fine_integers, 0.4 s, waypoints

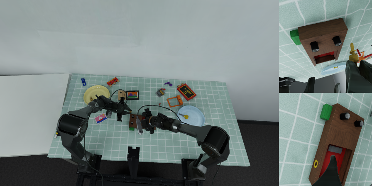R 237 -3 102, 37 34 -86, 84 27 47, 58. L 291 94 100, 16 -65 -74, 96 -7 27, 12. Camera -141 30 1025, 53 1 -85, 6 -100 3
23731,-321,10183,16673,24095,7752,5841,29138,9418,10034,18771,15772,-4181,1233

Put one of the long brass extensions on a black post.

23243,812,9439,15686,24652,7839,5914,25203,8255,10615,18127,16932,-6690,0
